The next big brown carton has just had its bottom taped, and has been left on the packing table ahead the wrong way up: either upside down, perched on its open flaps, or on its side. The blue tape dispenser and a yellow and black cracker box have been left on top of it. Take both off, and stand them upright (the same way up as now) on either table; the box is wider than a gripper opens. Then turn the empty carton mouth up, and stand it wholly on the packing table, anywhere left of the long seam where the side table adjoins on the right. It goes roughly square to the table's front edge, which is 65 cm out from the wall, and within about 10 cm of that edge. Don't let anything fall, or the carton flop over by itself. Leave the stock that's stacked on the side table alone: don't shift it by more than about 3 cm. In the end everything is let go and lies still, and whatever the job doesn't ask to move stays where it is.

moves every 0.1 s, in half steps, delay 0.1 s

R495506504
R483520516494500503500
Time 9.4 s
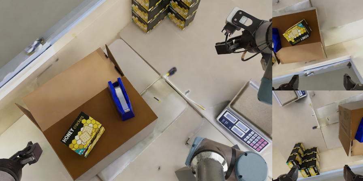C572 R573684351482588543408501460087 L421680272478586546410500457088

R461544536486500506500
R431576554477500508500
R393612570468500508500
R349648576461502504500
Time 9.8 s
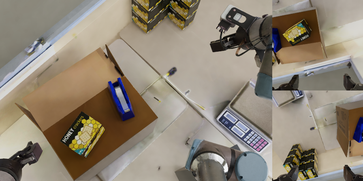C572 R567689355479590538409496460087 L421680272478586546410500457088

R305686569456502502500
R336654549464502499500
R305680530464502495500
R279706503465502488500
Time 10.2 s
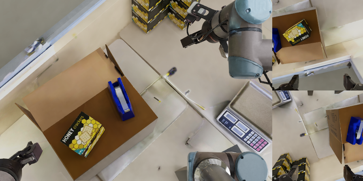C572 R547709363479595522408488462087 L421680272478586546410500457088

R319668495472502489500
R293696467472502485500
R348646467480502487500
R324674439480502483500
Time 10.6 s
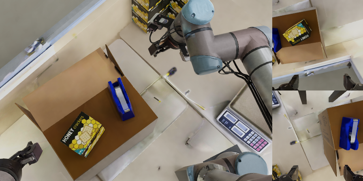C572 R523731362483598510407488464087 L421680272478586546410500457088

R312696411482500479500
R347662421487500482500
R345674400488500480500
R358668388491500479500
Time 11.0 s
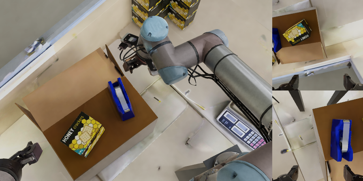C572 R503751354491600503407493465087 L421680272478586546410500457088

R372658387492500480500
R399628404495500484500
R435588431497500489500
R463554458499500493500
